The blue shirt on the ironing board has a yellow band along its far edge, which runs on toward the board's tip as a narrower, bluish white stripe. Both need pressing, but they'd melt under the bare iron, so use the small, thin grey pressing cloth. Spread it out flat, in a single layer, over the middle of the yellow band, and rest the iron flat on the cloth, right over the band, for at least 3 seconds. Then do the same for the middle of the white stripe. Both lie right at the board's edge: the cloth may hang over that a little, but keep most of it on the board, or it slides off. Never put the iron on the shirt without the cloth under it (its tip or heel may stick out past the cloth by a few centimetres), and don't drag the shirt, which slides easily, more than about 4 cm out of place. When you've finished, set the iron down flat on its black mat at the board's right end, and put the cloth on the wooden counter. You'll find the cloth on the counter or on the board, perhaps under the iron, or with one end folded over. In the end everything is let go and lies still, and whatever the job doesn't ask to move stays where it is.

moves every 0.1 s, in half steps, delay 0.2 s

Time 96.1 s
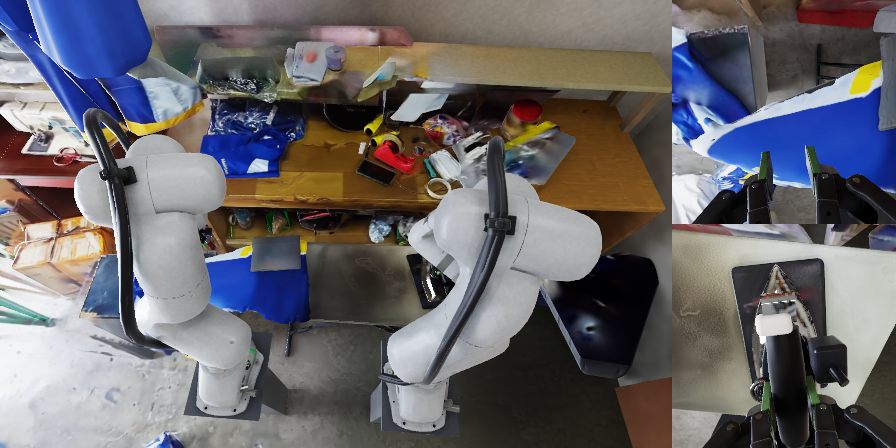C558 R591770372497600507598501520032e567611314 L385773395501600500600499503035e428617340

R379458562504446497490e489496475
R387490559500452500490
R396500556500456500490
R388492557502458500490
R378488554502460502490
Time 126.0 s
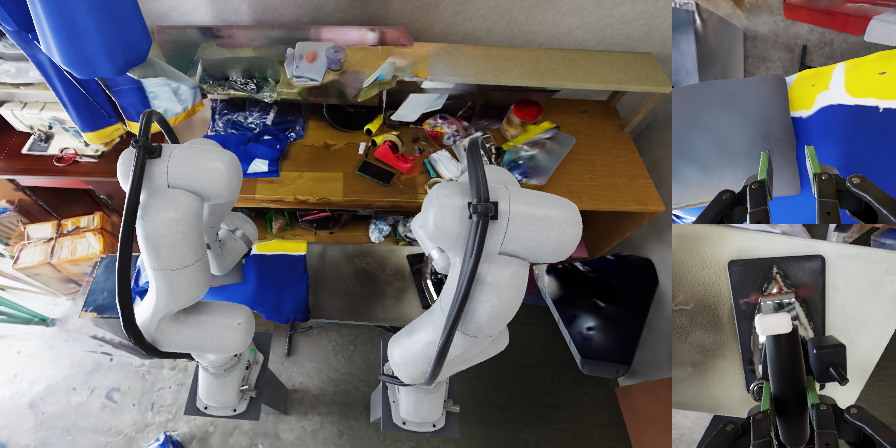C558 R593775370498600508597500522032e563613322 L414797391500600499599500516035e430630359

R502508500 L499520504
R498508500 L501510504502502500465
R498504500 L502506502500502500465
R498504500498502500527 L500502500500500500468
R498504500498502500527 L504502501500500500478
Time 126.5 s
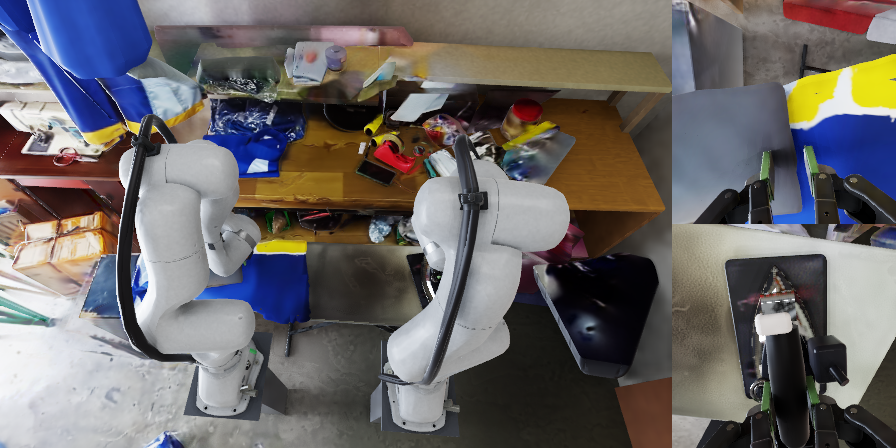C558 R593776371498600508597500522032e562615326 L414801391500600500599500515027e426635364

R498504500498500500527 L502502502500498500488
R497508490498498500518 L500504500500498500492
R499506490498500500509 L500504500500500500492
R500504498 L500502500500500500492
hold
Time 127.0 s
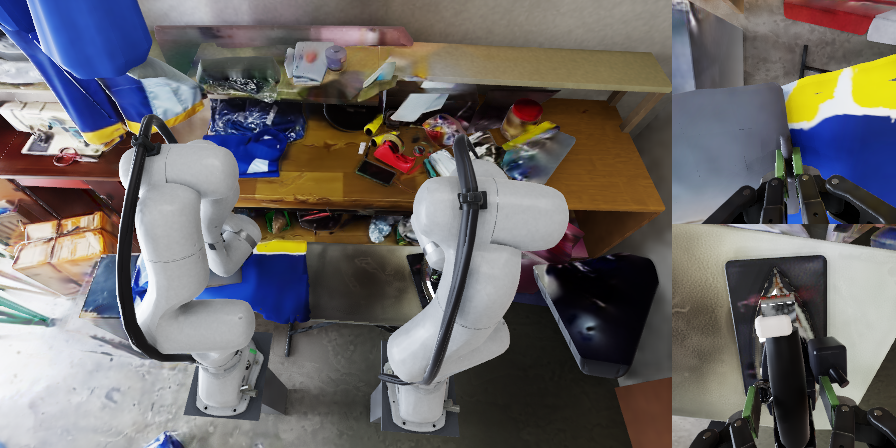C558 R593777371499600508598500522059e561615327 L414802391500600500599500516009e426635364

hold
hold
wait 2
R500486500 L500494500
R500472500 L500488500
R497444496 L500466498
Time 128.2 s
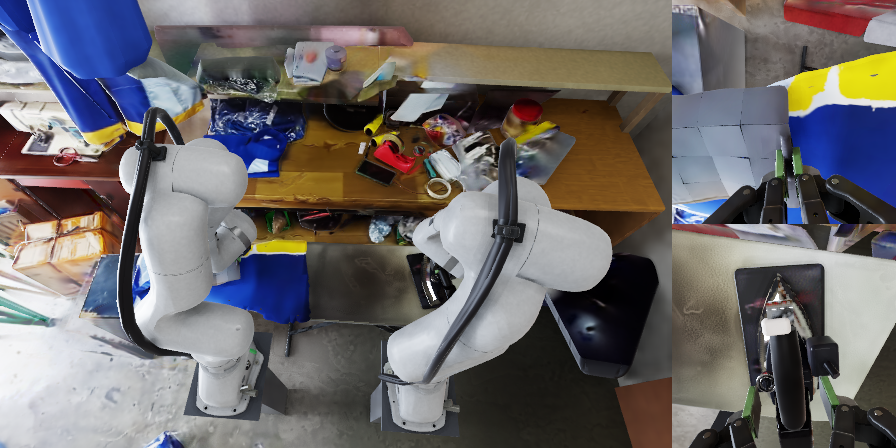C558 R591767373495600508597503523059e569611308 L414790392500600500599500516009e433626353

R533318522498504486519e492524315 L505364495e379422314
R519360526497502492509 L512350496498502498492e321444289
R492430531496500501514 L515332506e314466278
R496442531498500500505 L518310512498504502492e325486273
R500456514498500500507 L522306527501506506492e358502309
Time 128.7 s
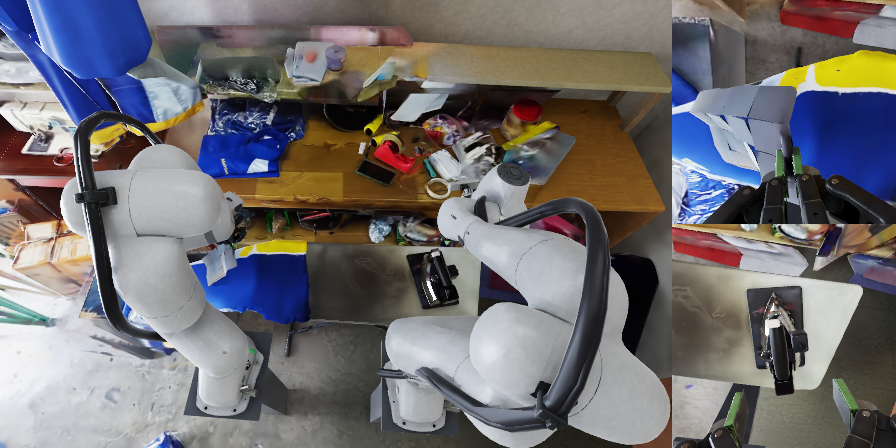C558 R594728381499600508598499522081e571613269 L417765394503600500599497514009e424612323

R497472506 L520320544501508510492e408514369
R494490503 L538370560499508506492
R496498503 L569432568496512501492
L572440589498512502492
L564430590500512498492
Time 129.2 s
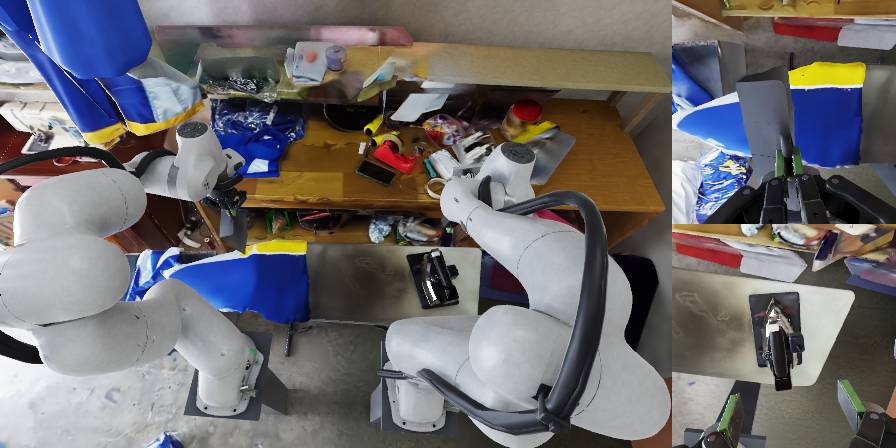C558 R594722383499600508598499522088e571613269 L424731404500600500600500508009e406611299

L561454597500510498492
L566472604498510498492
L561486613498508500492
L555490616498506498492
L550506617
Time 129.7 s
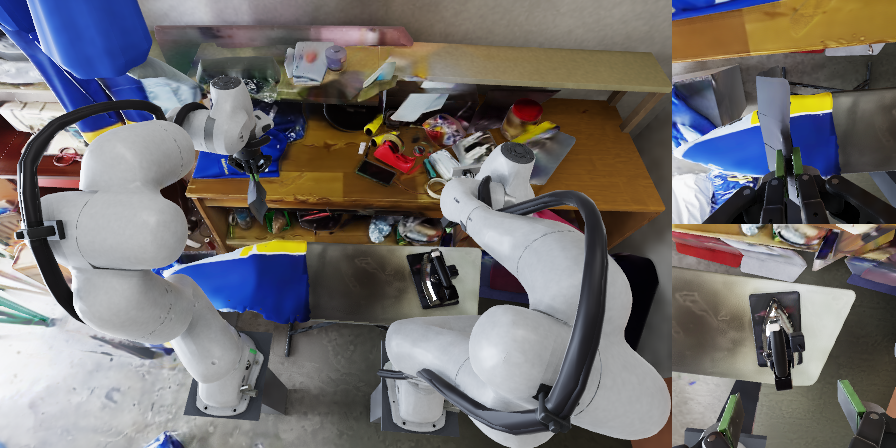C558 R594722383499600507598500522088e571613269 L441719430500600500600500498009e423610319

L550516617500504498492
L551526610
L554530602
L558534585
L560538577
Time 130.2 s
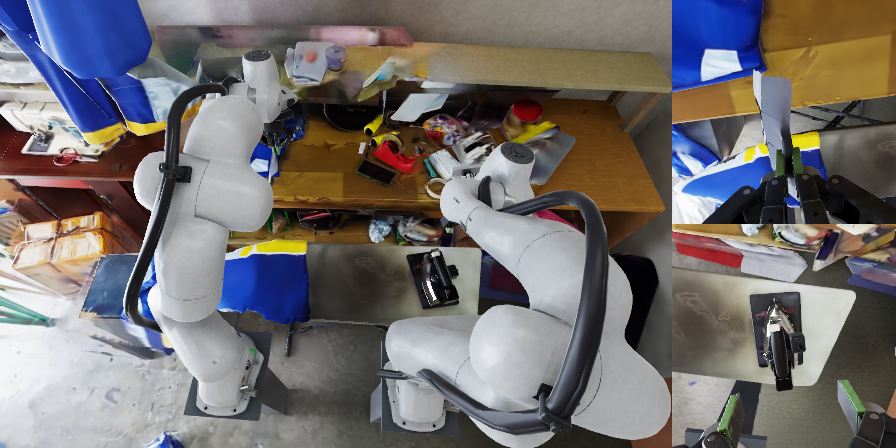C558 R594722383499600508598500522088e571613269 L456724461500600500600501495009e450624344

L568544558e522560560
L572548545e517558550
L574552529
L575554520
L578560512
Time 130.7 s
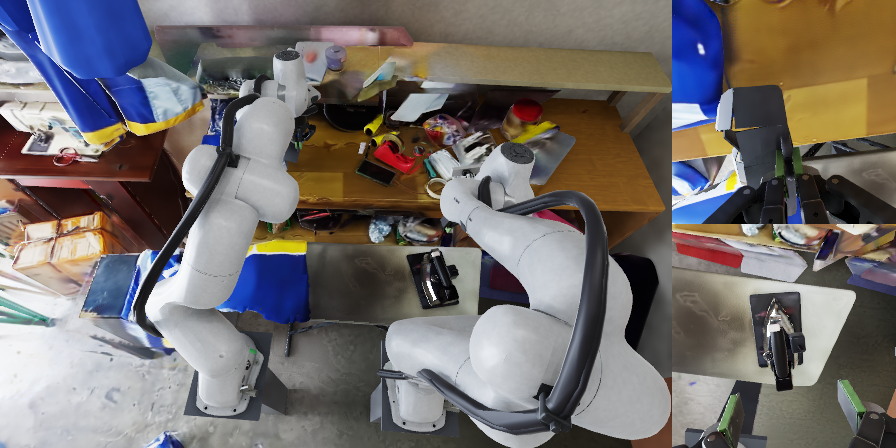C558 R594722383499600508598500522088e571613269 L472735474500600500600500495009e458638358

L575560506
L573562503
L573562501
L571564501
L571562501
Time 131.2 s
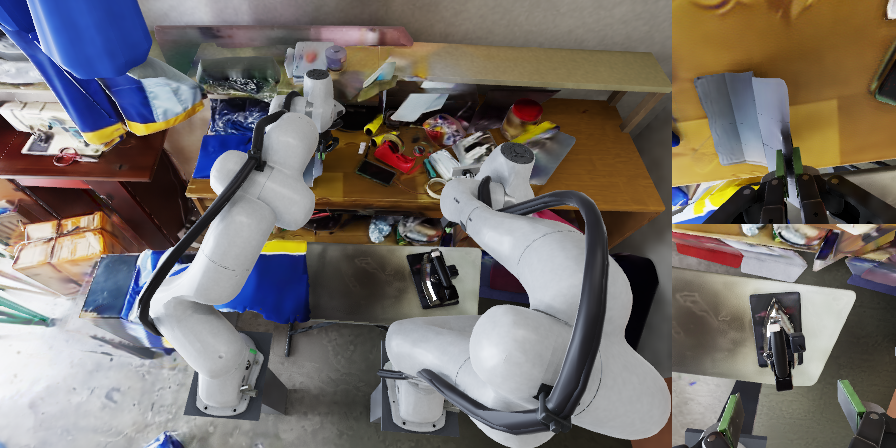C558 R594722383499600508598500522088e571613269 L491751475500600500600500495009e466650363

L565558502
L561554502
L551546501
L543538502
L533526502
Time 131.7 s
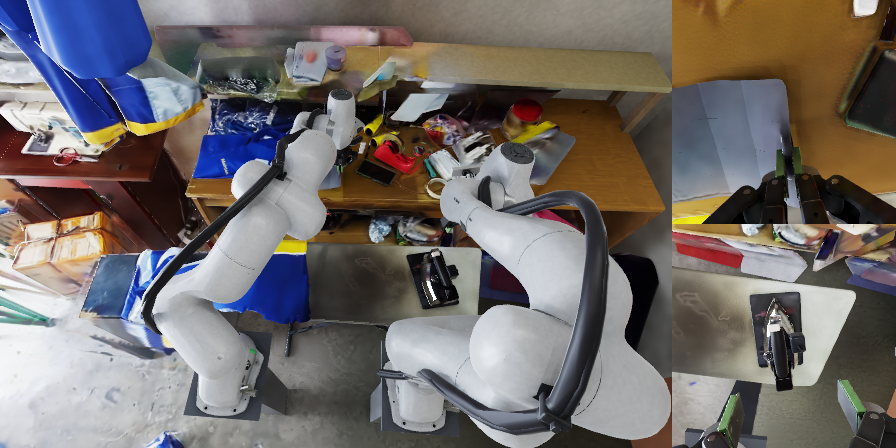C558 R594722383499600508598500522088e571613269 L508768475500600500600500495009e471663367

L527520503
L516510502
L510504503
L504498501
hold
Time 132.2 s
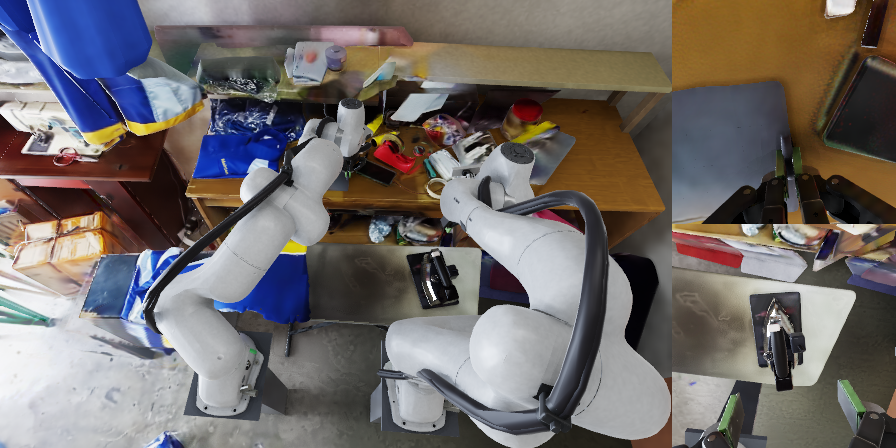C558 R594722383499600508598500522088e571613269 L515774475500600500600500495009e473671368

hold
hold
L500498502500500498516
L500498502500500498516
L500498500500500500515
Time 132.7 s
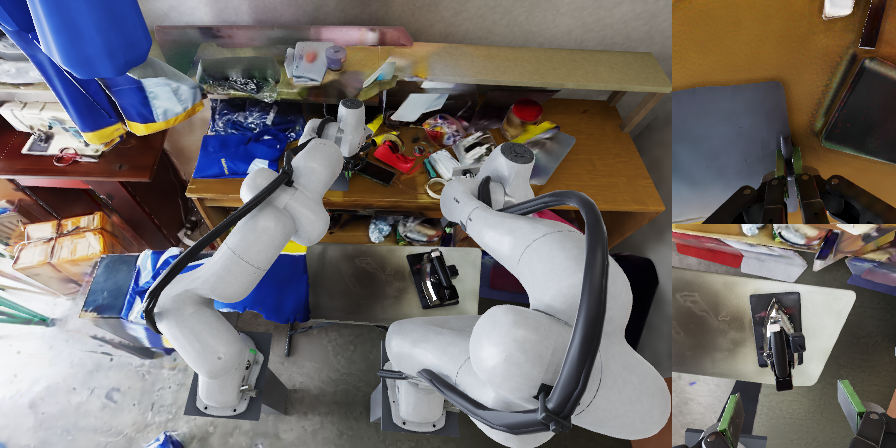C558 R594722383499600508598500522088e571613269 L515774475500600500600500495009e473672368

L500498500500500500506
L500488498
L498476500
L496450497
L493434493
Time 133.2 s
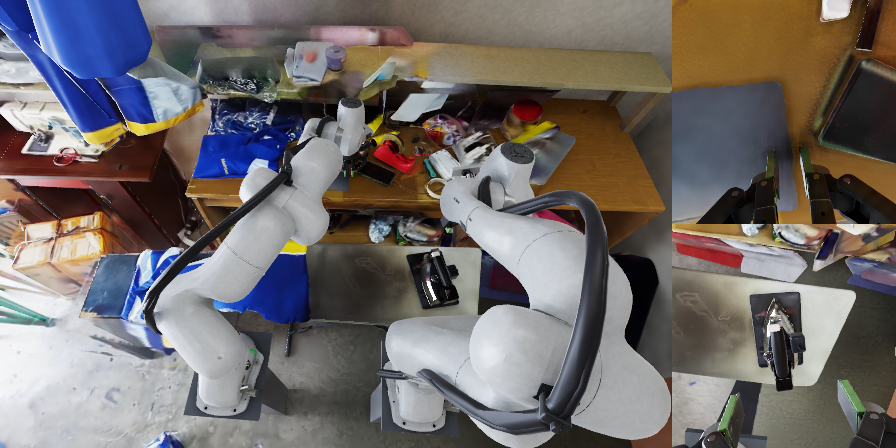C558 R594722383499600508598500522088e571613269 L515773475501600500600499495024e473670368

L481414474500500502514
L472406459500500502514
L458408439500500502530
L450416430500500500521
L446428428500500500536
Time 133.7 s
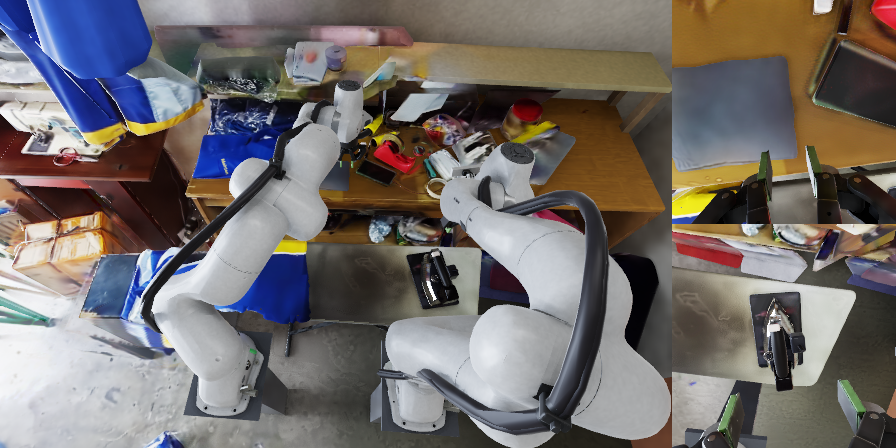C558 R594722383499600508598500522088e571613269 L512753470500600500600500495037e471654361

L451430434500500500528
L461444447502500502528
L470456456502500502519
L478476473502500502512e475468477
L486484484e478480489
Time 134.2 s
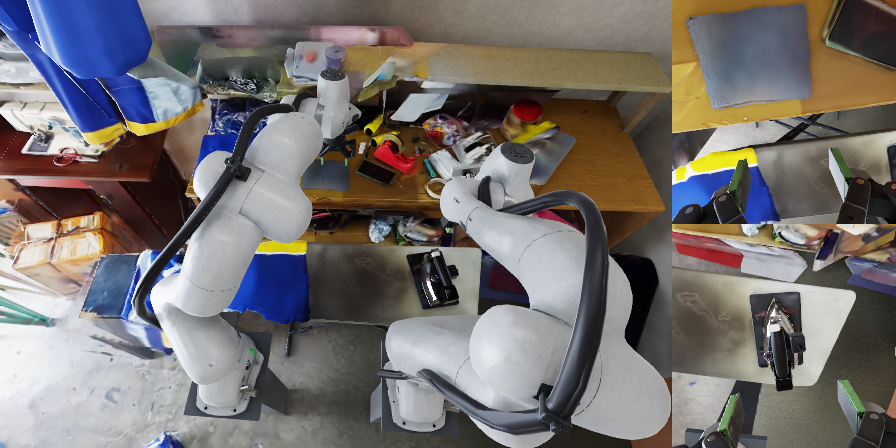C558 R594722383499600508598500522088e571613269 L500734453500600500600500495085e464631346

L492494497
L498500500
hold
hold
hold
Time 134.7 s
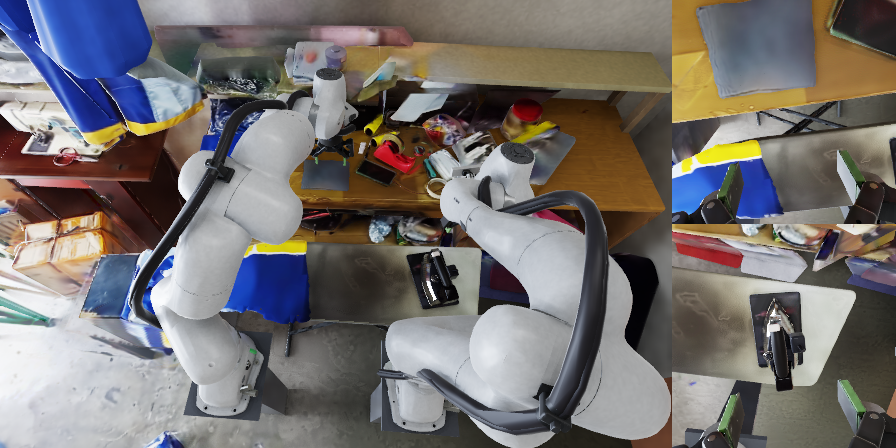C558 R594722383499600508598500522088e571613269 L499731451500600500600500495087e461627343

hold
hold
hold
hold
hold
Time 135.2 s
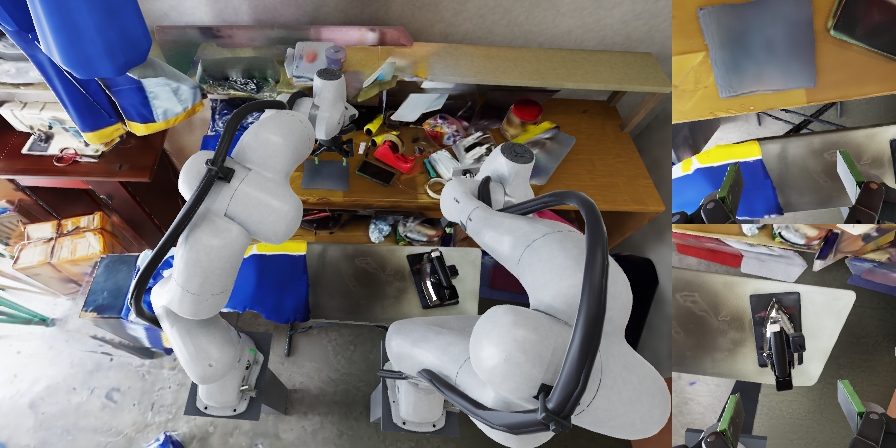C558 R594722383499600508598500522088e571613269 L498731451500600500600500495087e461627343

hold
hold
hold
hold
hold
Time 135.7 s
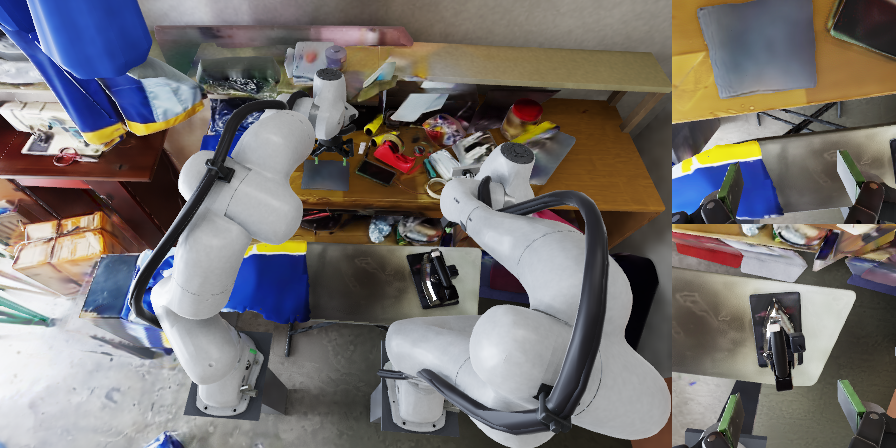C558 R594722383499600508598500522088e571613269 L498731451500600500600500495087e461627343

hold
hold
hold
hold
hold
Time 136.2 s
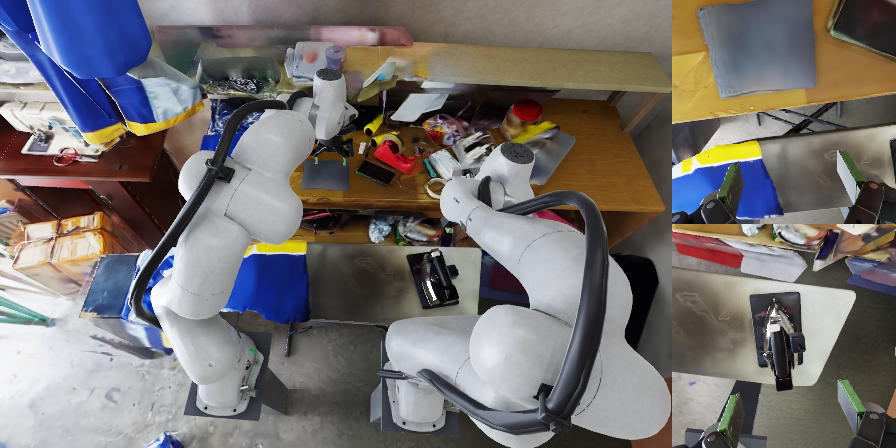C558 R594722383499600508598500522088e571613269 L498731451500600500600500495087e461627343

done
